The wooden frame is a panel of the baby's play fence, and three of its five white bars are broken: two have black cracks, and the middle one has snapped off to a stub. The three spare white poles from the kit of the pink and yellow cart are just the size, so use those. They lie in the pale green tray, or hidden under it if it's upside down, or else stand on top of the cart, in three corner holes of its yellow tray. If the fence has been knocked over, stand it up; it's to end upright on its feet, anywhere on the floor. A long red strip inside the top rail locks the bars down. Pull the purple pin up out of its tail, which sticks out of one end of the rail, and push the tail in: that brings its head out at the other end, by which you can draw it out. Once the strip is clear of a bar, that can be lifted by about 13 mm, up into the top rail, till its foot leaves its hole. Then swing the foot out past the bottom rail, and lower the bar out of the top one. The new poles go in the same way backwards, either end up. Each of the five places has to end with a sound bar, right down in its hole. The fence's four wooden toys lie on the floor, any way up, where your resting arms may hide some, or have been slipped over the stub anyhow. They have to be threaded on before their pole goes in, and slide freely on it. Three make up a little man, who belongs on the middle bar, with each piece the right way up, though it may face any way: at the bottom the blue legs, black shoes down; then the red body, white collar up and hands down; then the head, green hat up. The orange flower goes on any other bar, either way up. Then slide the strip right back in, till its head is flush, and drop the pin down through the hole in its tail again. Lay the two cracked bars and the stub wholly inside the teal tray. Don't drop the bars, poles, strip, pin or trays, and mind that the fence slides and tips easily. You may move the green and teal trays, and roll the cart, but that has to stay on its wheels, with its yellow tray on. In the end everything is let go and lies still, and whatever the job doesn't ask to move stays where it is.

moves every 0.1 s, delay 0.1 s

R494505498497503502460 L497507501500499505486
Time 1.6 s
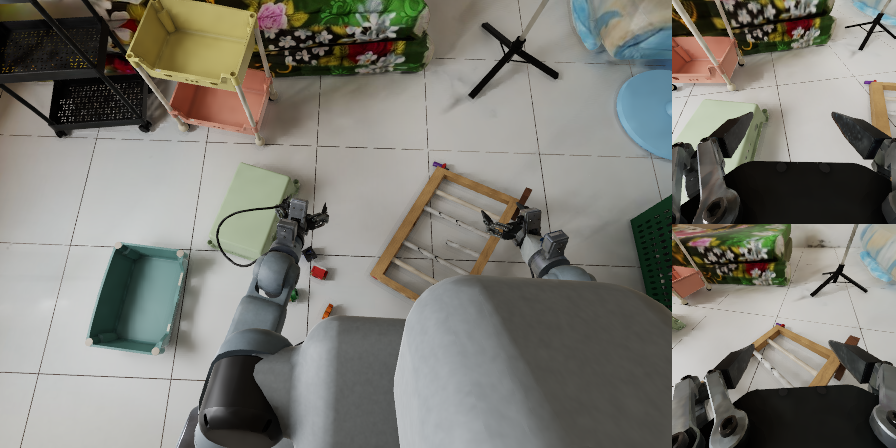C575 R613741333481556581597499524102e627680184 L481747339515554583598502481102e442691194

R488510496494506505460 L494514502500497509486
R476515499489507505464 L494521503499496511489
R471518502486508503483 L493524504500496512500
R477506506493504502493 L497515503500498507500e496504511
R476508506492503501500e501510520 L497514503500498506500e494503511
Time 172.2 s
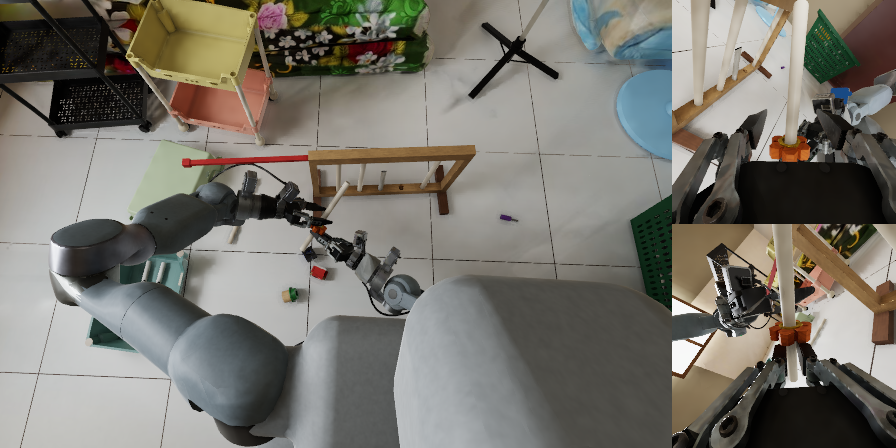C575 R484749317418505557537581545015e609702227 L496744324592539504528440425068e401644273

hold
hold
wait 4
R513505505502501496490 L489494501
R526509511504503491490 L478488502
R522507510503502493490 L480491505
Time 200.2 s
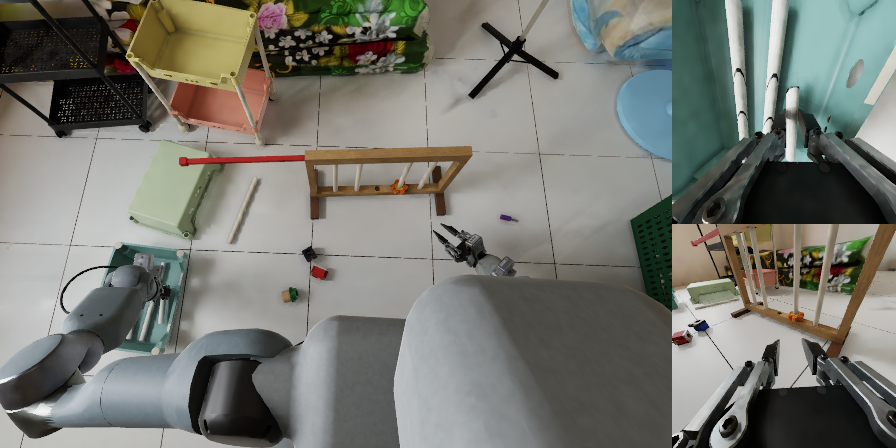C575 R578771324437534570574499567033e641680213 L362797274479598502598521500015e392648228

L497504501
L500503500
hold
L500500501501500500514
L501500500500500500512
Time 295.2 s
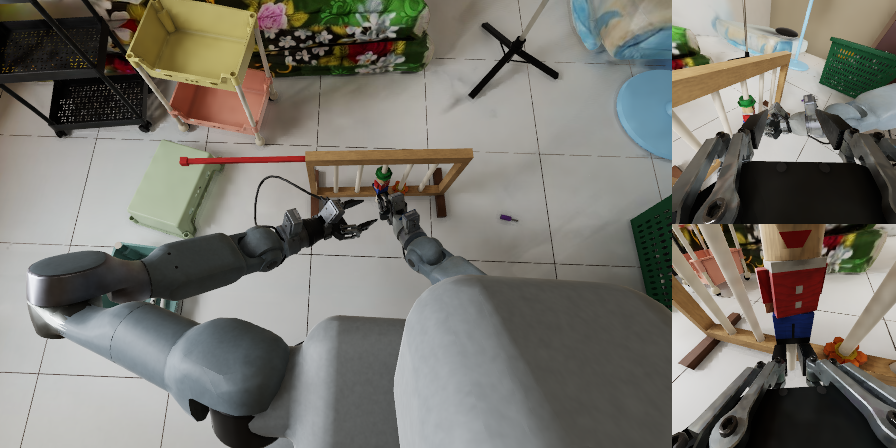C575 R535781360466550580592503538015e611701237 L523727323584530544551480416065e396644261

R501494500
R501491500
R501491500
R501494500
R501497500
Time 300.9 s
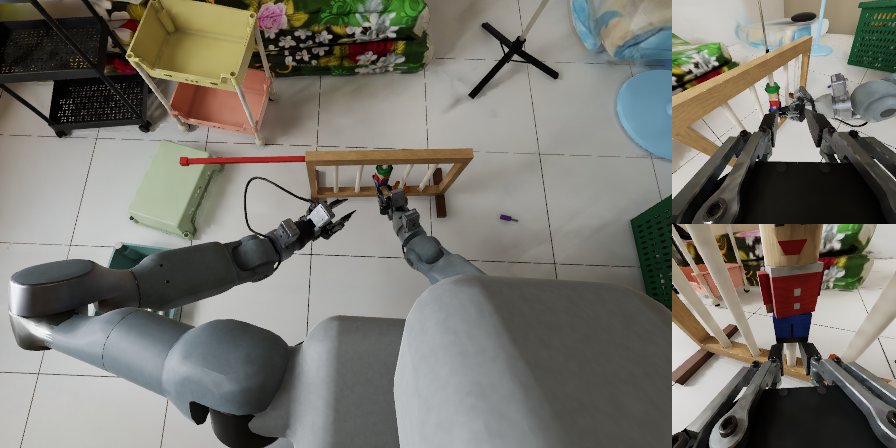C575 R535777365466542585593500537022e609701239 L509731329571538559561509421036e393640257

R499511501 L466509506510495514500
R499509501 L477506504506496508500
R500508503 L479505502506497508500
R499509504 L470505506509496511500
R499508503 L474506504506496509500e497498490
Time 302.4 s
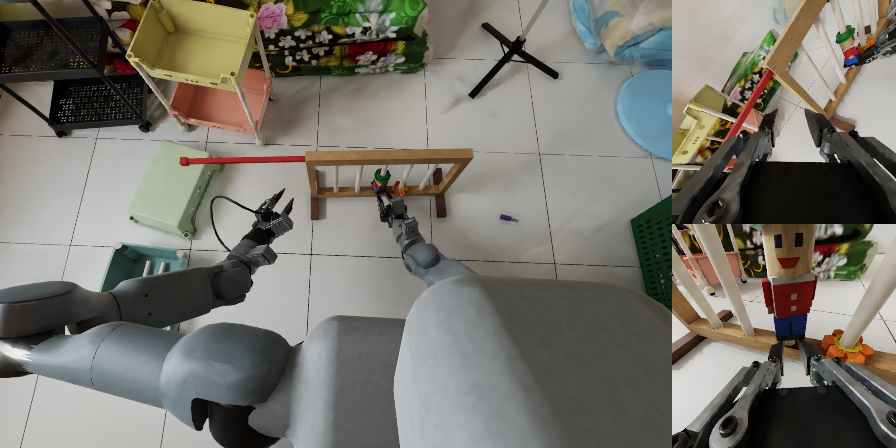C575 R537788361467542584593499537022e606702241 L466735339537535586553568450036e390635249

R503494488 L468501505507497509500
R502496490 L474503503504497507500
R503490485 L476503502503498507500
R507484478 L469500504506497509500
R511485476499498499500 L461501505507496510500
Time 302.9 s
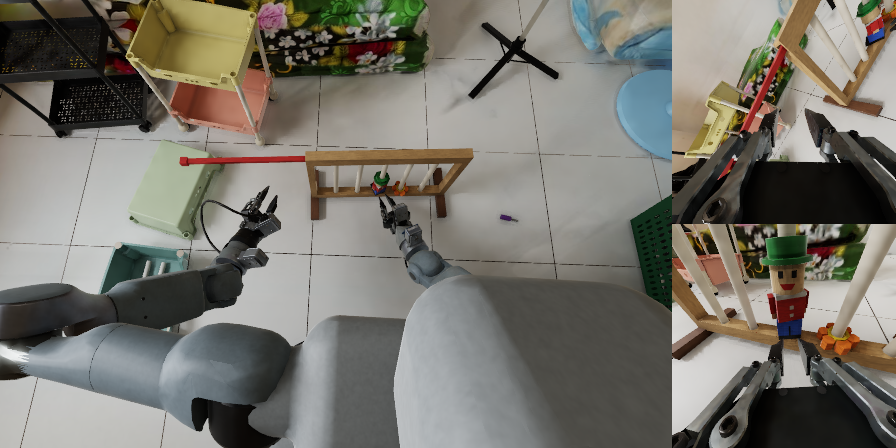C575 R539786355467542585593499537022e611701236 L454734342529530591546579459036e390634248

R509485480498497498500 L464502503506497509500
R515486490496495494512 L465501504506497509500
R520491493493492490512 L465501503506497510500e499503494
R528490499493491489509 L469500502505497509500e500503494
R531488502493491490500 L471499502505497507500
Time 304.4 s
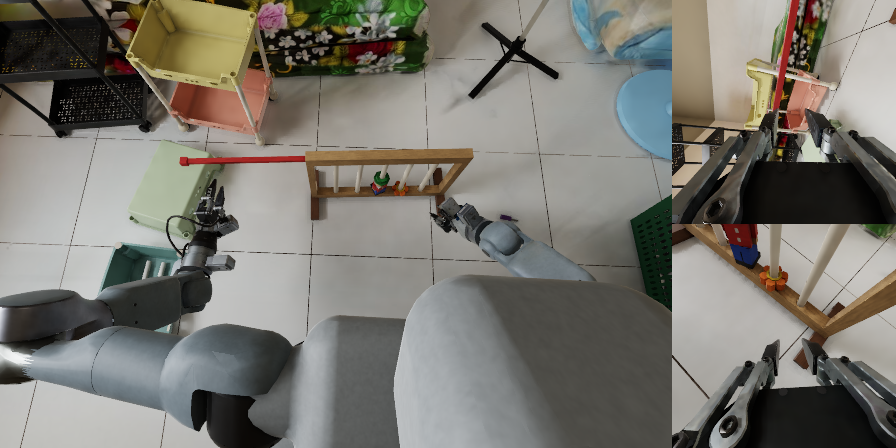C575 R582784343469581550570483570033e646675240 L419732347511513599521597485036e390636246

R524496504497496495500 L490500500502500503500
R524497504497496495500 L490500500502499503500
R529499500494494493500 L489500500502499503500
R540497504493494491500 L486500500502499504500
R525496505497497495500 L491500499501499503500
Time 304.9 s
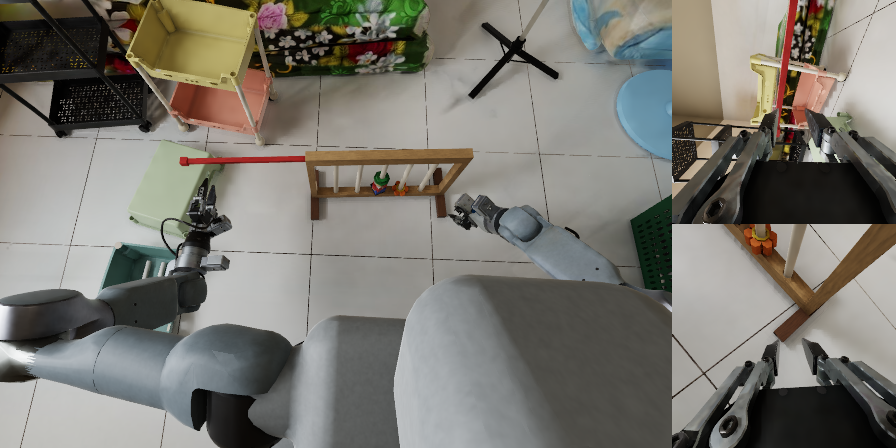C575 R597784342476589538560483578033e650668244 L413731347509509599516598490036e390638247

R524497504496496495500 L492500499502499503500
R529500499493494493500 L490499500502499503500
R537496505494494491500 L487500500502499503500
R537497504493494490500 L485499500503499504500
R537498502492494490500 L485500500503499504500
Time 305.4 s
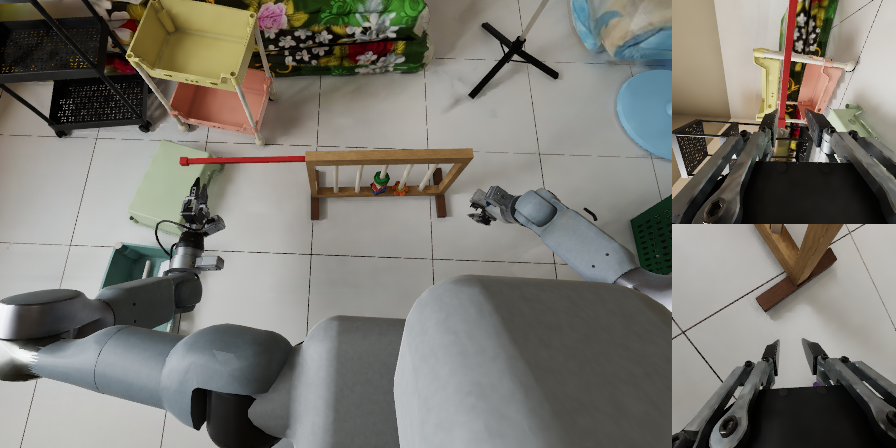C575 R612785341485596525550486585033e652663250 L407730348506505600511599494036e391639247

R530497504494495492500 L488500500502499504500e500505495
R529498504493494491500 L488500500502499504500e500505494
R528499502492493490500 L488499500502499503500
R522498505494495492500 L490499500502499503500
R518498504494496492500 L492498500502499502500
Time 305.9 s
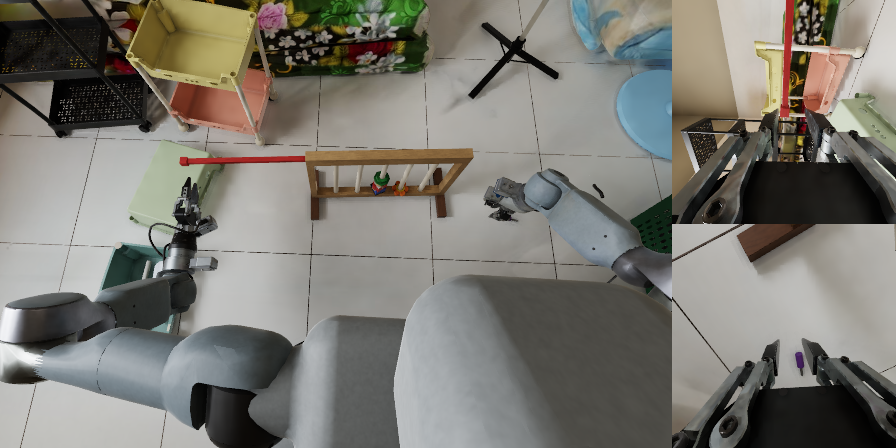C575 R629785340500599510538491592033e650660259 L401730348504501600505600499036e391641246

R516498502494495492500 L493499500502499502500
R512498503495495493500 L492499500
R511498503496497494500 L493500500501499502500
R507498503495497494500 L493499501
R507498503495496493500 L493499501501499502500
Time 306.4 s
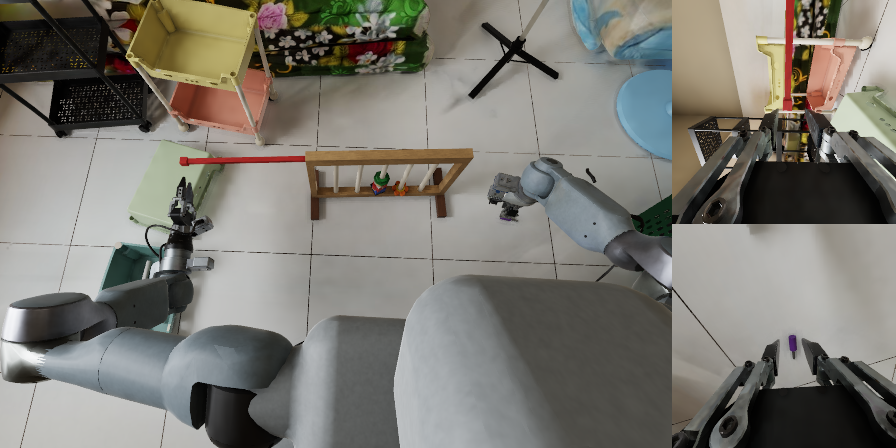C575 R637785340513599500531496595033e646659267 L398729348503499600502600501036e391642246

R505498503495496493500e489504513 L492499500502499502500
R506499501495497493500 L493499500
R503499502495497493500 L495500500
R504498502494495491500 L498499500
R501498504497497495500
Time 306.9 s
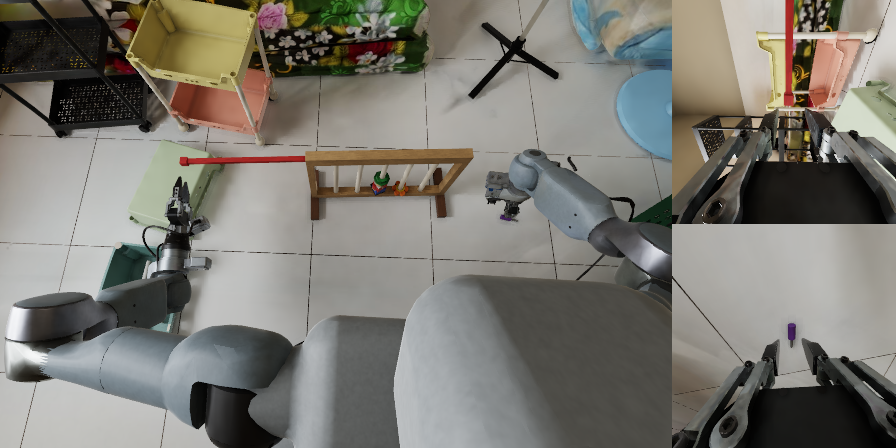C575 R641785339527596491524502597033e641660274 L396729348503497600500600503036e392643246

R499499503 Le500502495
Le500502495
hold
hold
hold
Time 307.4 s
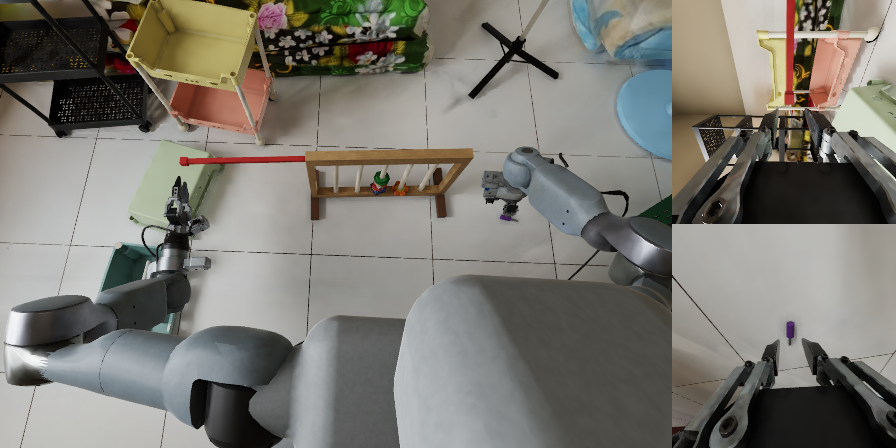C575 R641785340530595490523503597033e639660276 L395729348502497600500600503036e392643245

R499499501
R498499501
R498499501
R498499501
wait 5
R503509500500501500500
R506519500499502500500
R507525497499503499500
R508523497499503499500
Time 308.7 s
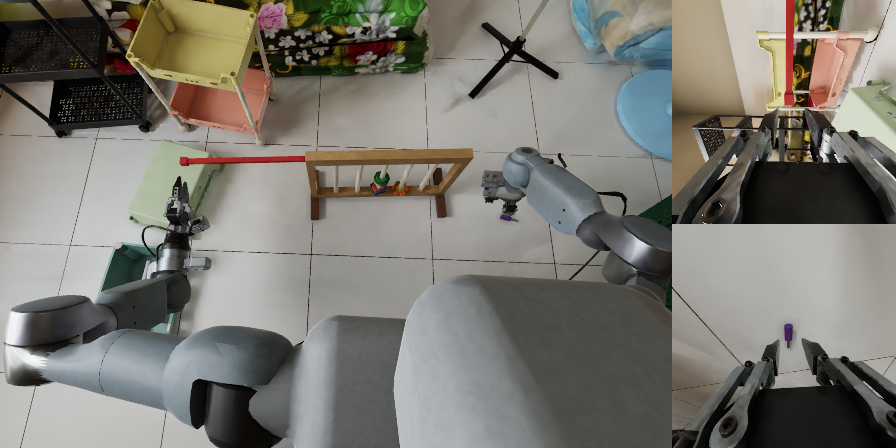C575 R642789341530595490524503597033e636662277 L395729348502497600500600503036e392643245

R507519497
R505511498
R504509496
R503510497
R502511497500501500500
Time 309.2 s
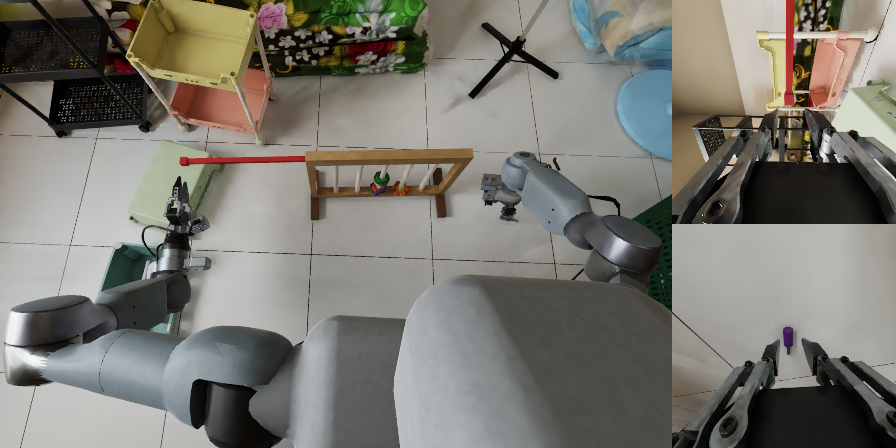C575 R644795340530595489526503596033e632666279 L395729348502497600500600503036e392643245

R501509497
R502508497
R502509497
R502510497
R501508497
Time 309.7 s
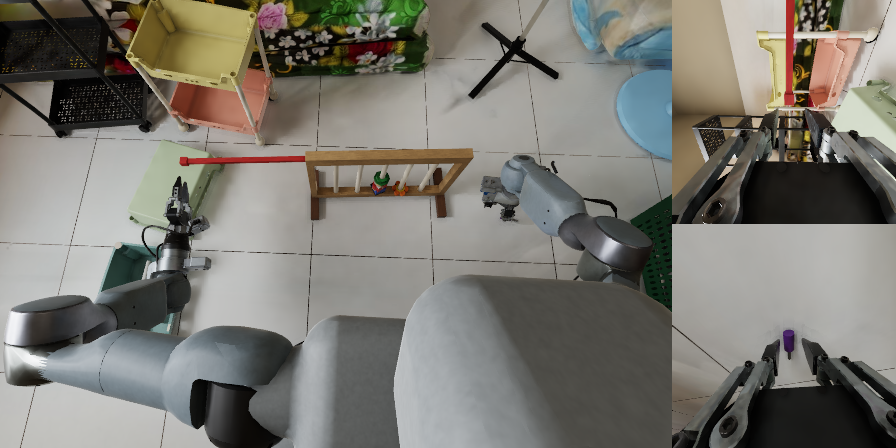C575 R645799340530595489527503596033e629668279 L395729348502497600500600503036e392643245

R501505498500500500467
R500503499500500500467
R500502498499500500478
R499502498499500500485
R499502498500500500485
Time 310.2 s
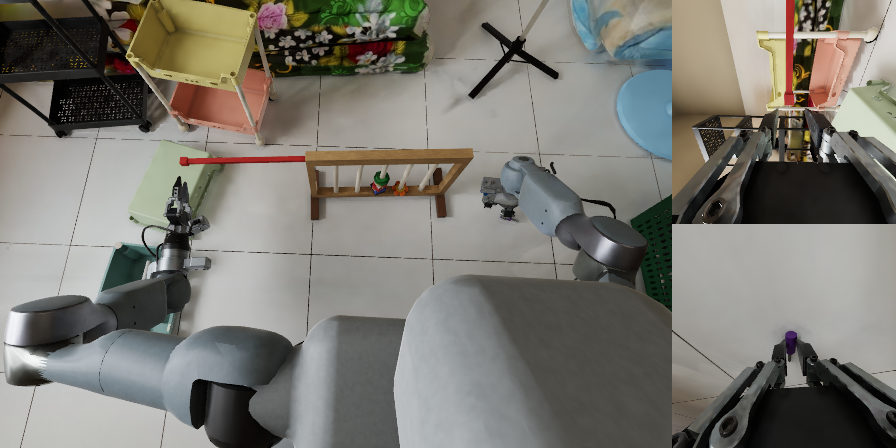C575 R646800340530595489527503596016e628669279 L395729348502497600500600503036e392643245

R499502498500500500485
R499502498
R500502497
R500502497
R500502497
R499502498
R499502498
R500502498
R500502498
R499502498
R499502498
R500502498
R499502498
R499502498
R499502498
R500502498
R500502498
R499502498
R499502498
R500502498
R500502498
R500502498
R500502498
R500502498
R499489498500499500504 L499500508500505501494
R499477498 L499499516500510501494
R497469503502500505500 L494497526501514501500
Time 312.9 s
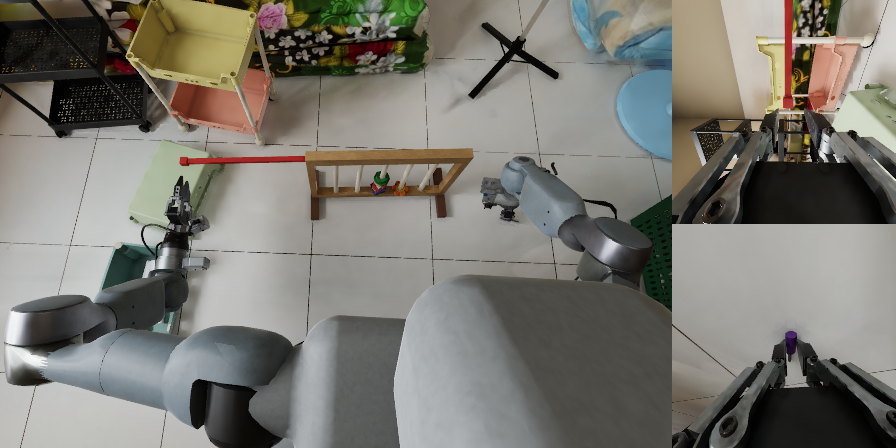C575 R646797338530595488528503596016e631668278 L396729350508497600500600503033e392644245

R491468509504501510500 L495498531501517500500
R490473510506502514500 L495498530501512501500
R486477511507502517500 L497497528501508502500
R486475510507502518500 L501499517500504501494
R486473508507503518500 L498498508501500500494
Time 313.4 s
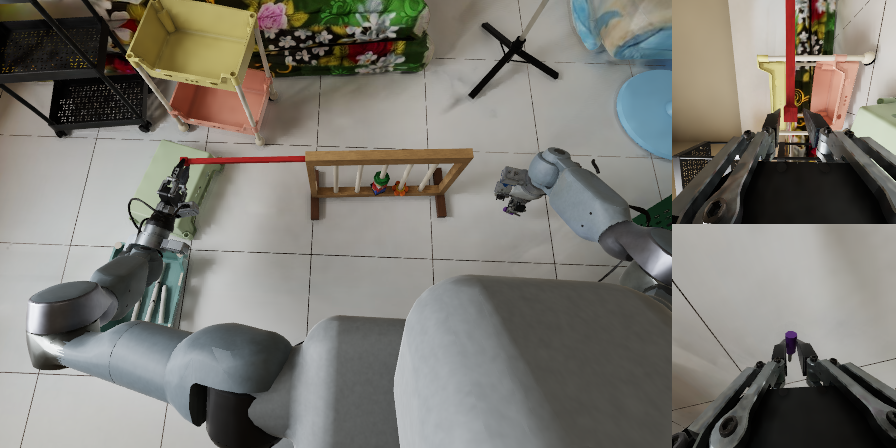C575 R641784342507600495530502595016e644659270 L397728363530497595500600503030e394649250

R485470509506503517500 L499499501500500500488
R484468509506502516500 L500499501500500500488
R489478508504501510500 L500499501500500500488
R491478506504502509500 L500500501500500499490
R484472507504502513500 L500500501500500499491
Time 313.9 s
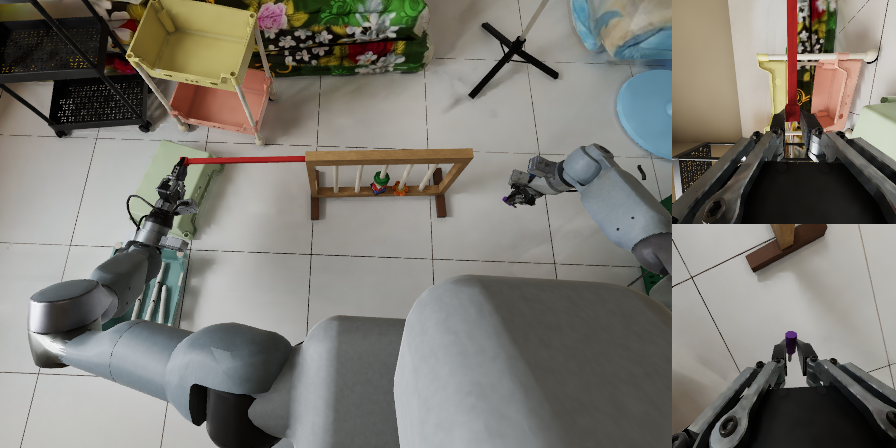C575 R634771345481598505534502594016e652655262 L396728364530497595500600503018e394649250

R490473507504502511500 L501500501500500500494
R489473508504502510500 L501500501500500500504
R484470507504501512500 Le501503496
R487471508504501511500e504501489 Le501503496
R488471508504502511500e503502490
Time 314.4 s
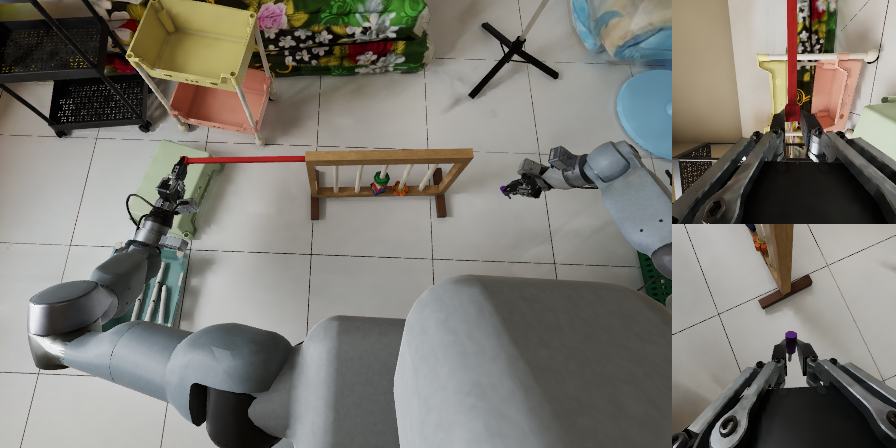C575 R627756349461591513537503593016e655652257 L396728364530497595500600503018e394649250

R484469508504502513500
R487470508504502511500
R487471508504502511500
R485469507505502512500
R488473507504502511500
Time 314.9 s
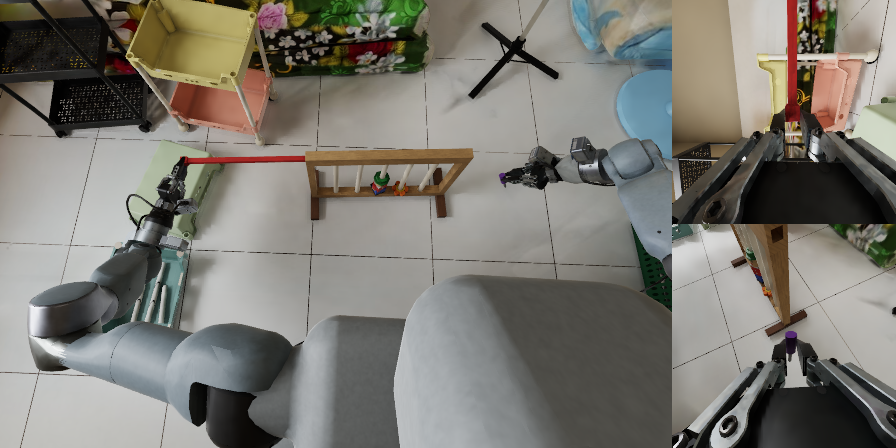C575 R619741353443580521540504592016e657652253 L396728364530497595500600503018e394650249

R487473507504502512500 L508499500
R484470508505502513500 L515499500
R490477506504502510500 L515498500
R488477506504502512500 L522498500
R483472508505502515500 L530498500
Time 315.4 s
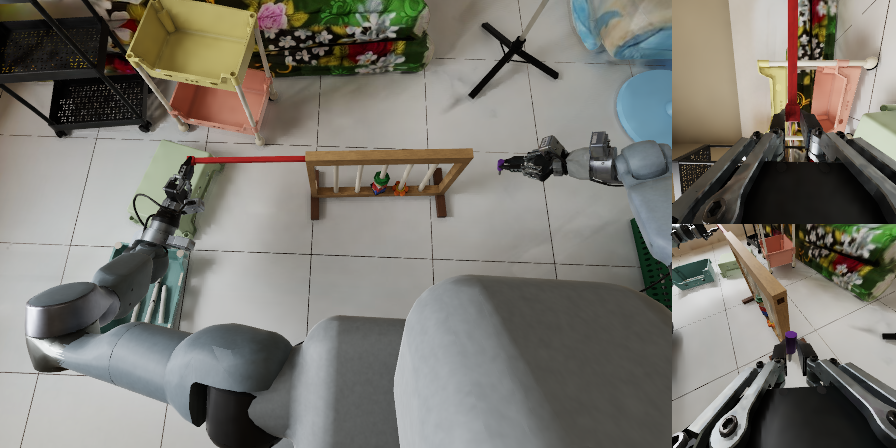C575 R612727357428563529542506591016e658652250 L402728364530497595500600503018e394649249

R491483505503502509500 L524499500
R492488504503502508500 L524499500
R489485505504502512500 L528499500
R489486505504501511500 L532499500
R491490505503502511500 L534499500
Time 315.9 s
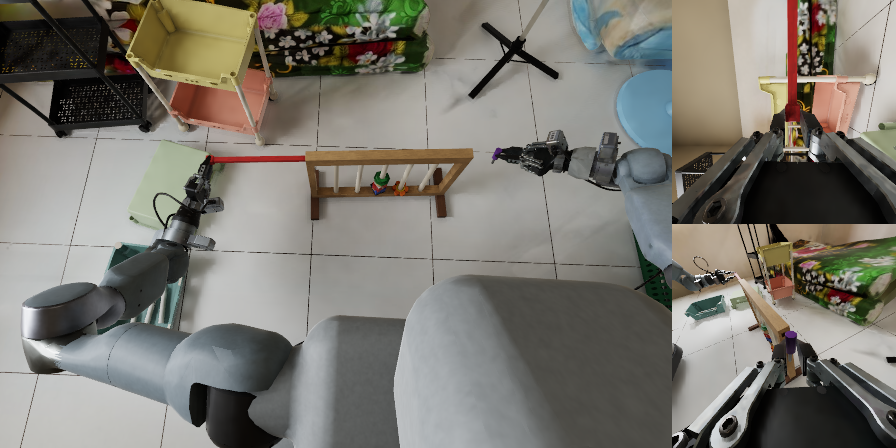C575 R606716360418545535543508590016e657655249 L416727364530497595500600503018e394648249

R491489506504503512500 L536499501
R492493504504502511500 L534500501
R492495503504502511500 L535500501e503509497
R492496504504502512500 L537500500e503511497
R493498503503502511500 L535500499
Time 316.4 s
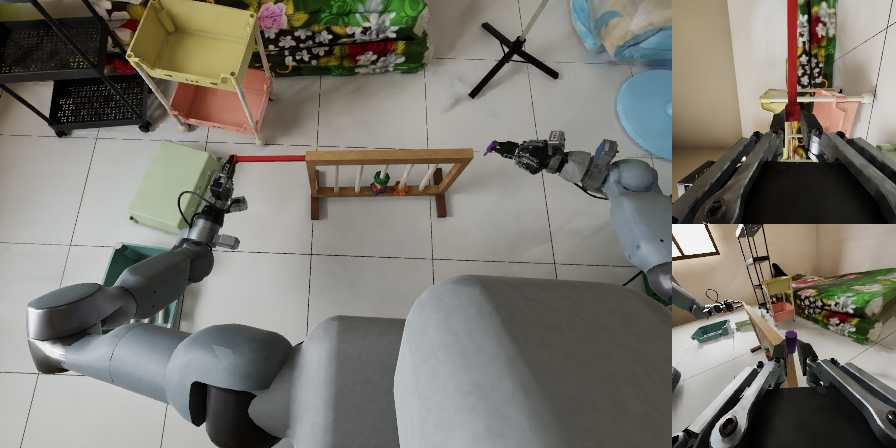C575 R601711362412524541544510589016e653661249 L432727365530497595499600503018e395650249

R495500503503502509500 L534500499
R496499503503502508500 L535500500
R496500502502502507500 L535500500
R498501501501501504500 L536500500
L536500500
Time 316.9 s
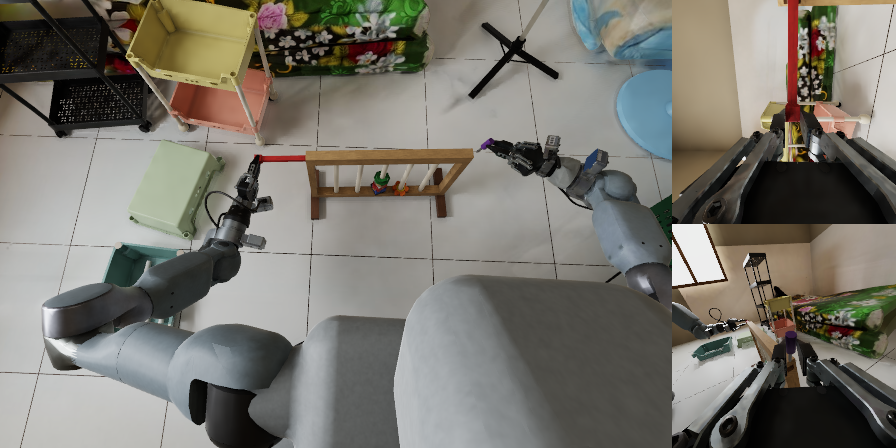C575 R598710363411508544545513588016e649667250 L448727364530497595500600503018e397655249

L531500500
L530500500
L528500500
L523501500e506512499
Re503494502 L518500500e506511498
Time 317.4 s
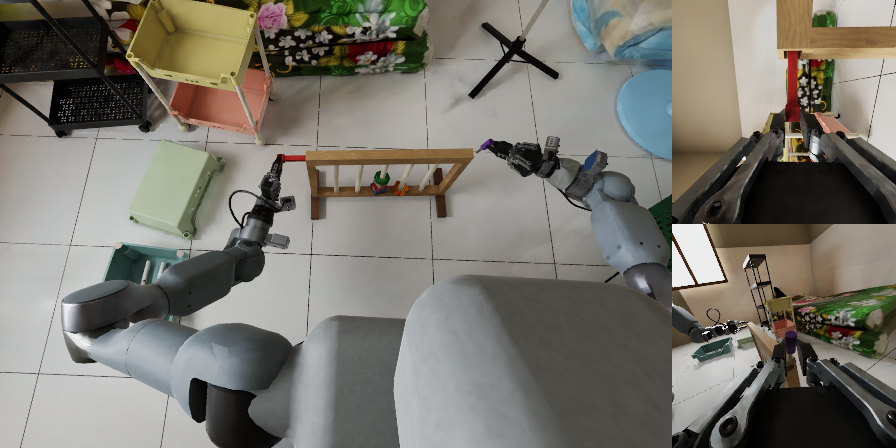C575 R598710363411508544545513588016e649668250 L464727365530497595500600503018e400660251

Re503494503 L514500500
R501502499 L515500500
L510500500
L508500500
L508500500
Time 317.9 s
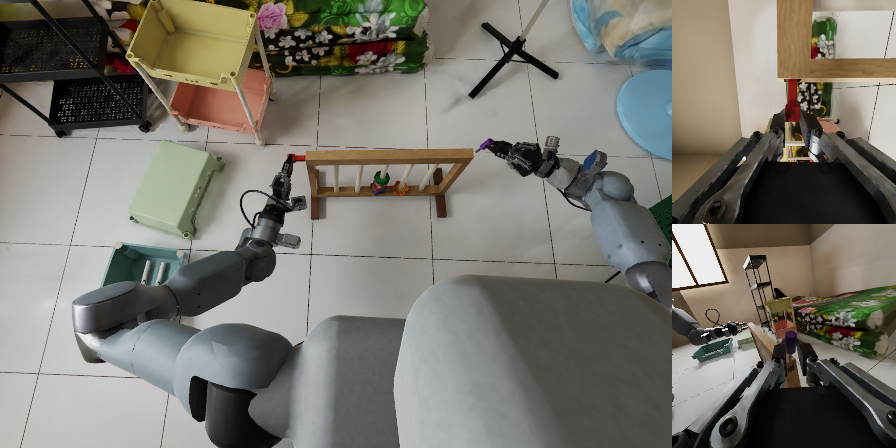C575 R598710363411507544545513588016e649667251 L470727365530497595500600503018e402664251

L509500500
L508500500
L508500500
L508500500
L506500500
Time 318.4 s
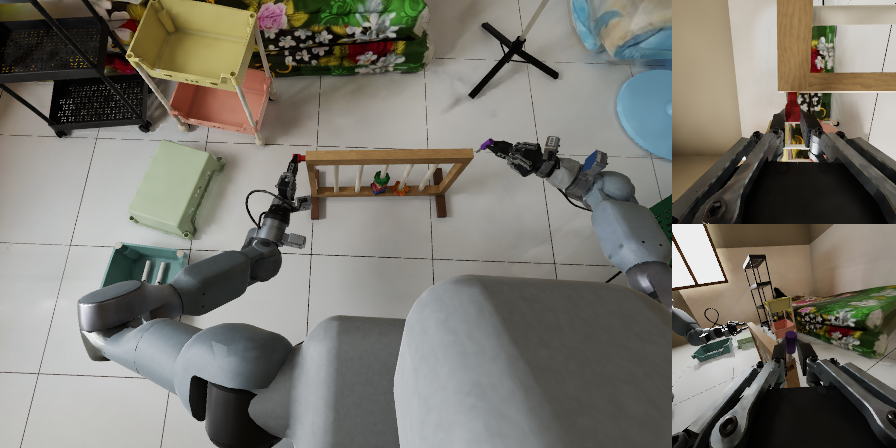C575 R598710363411508544545513588016e649667251 L474727365530497595500600503018e403665251

L502500500e502504497
Le501503497
hold
hold
hold
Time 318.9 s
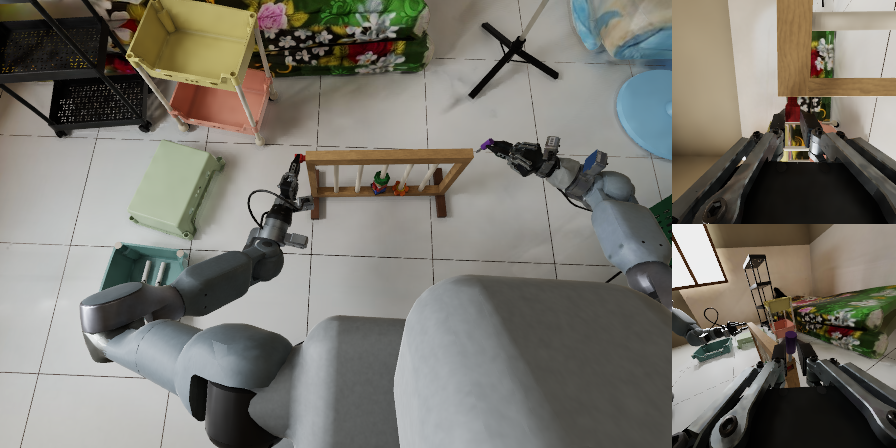C575 R598710363411508544545513588016e649667251 L475727365530497595500600503018e403666251

L500500500500500500514
L500500500500500500508
L500500500500500500506
hold
hold
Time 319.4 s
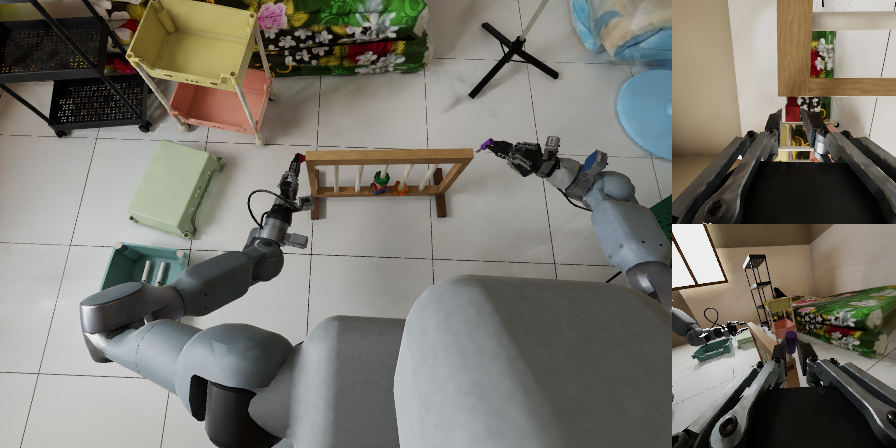C575 R598710363411508544545513588016e649667251 L475727365530497595500600503026e403666251

hold
L494500498
L488500496
L482501495
L482500496
L488501498500500500481
L494500500501500500481
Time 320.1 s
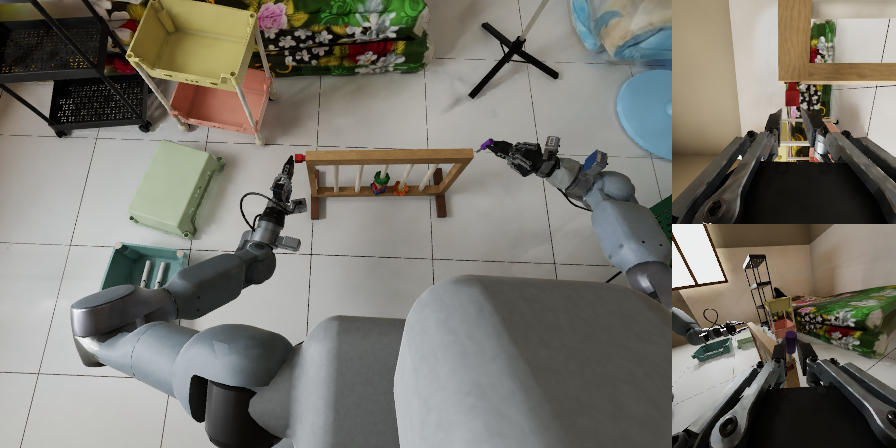C575 R598710363411508544545513588016e649667251 L470727363531497595501600503023e401664249

L498500500501499501487
hold
hold
hold
hold
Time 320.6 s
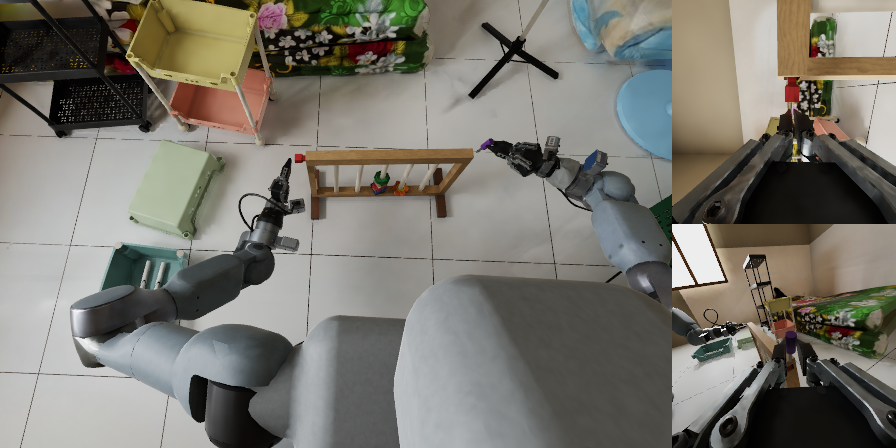C575 R598710363411508544545513588016e649667251 L469727363530497595500600504004e401664249

L508500500
L514500500
L514500500
L510499501
L509499501
L510499501e503506496
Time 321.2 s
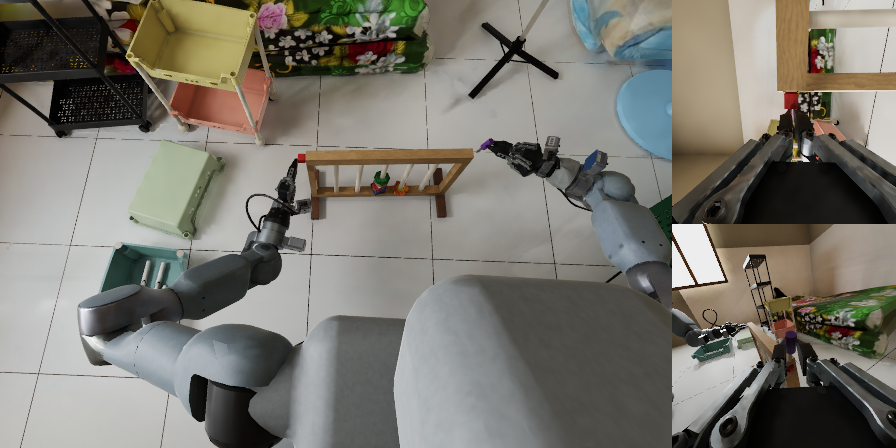C575 R598710363411508544545513588016e649667251 L473728363530497595500600504004e403666250

L509500501e503507495
L506500500
L506500500
L507500500
L505500500
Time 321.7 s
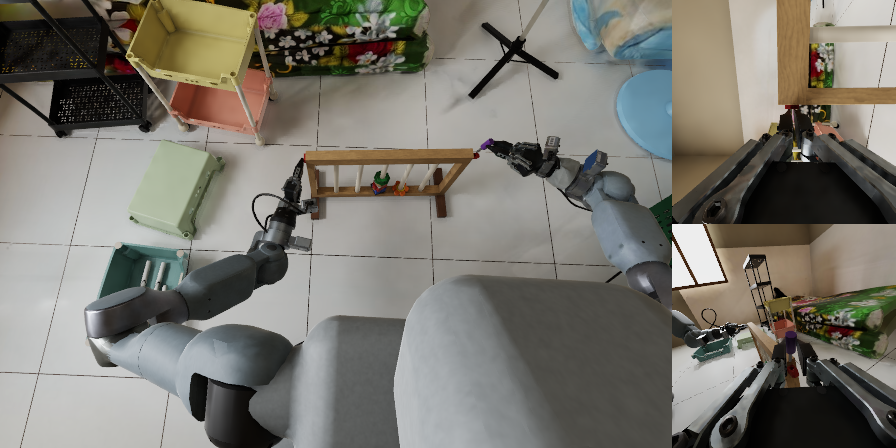C575 R598710363411508544545513588016e649667251 L477727363530497595500600504004e404669249

L503500500
hold
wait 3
R501505499 L494500496
R501511499 L488500491
R500513499 L485501487499500500536
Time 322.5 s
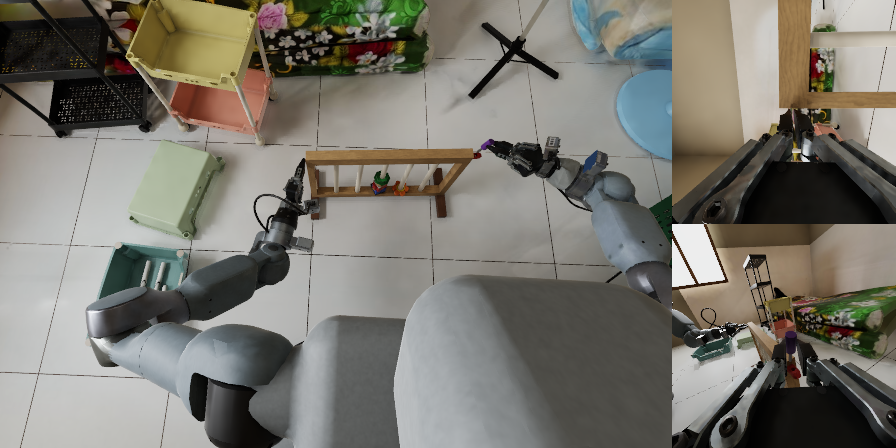C575 R599711363411507544545512588016e649667251 L478727362530496595500600504004e404669249

R499511500 L488501486499500499536
R502506500 L491500486500500499527
R503504500 L492501485500500500510
R504503500 L492501486
R504503501 L492501487
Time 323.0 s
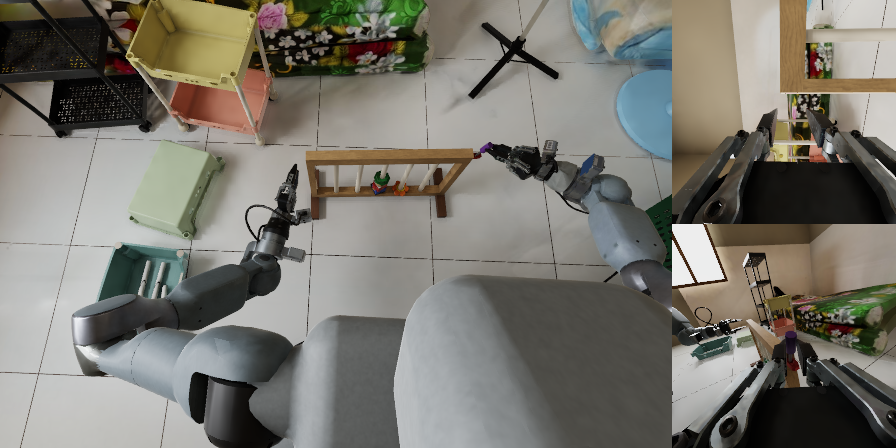C575 R600714363411508544545513588016e648668252 L473727355530496595500600504040e401665245

R501503501501500497500 L493501488e496497488
R498504501501500494500 L494501488e497497488
R498502499500500496500 L495501493
R499502499499500496500e508490497 L496500495
R498503498499500495500e509488497 L496499494
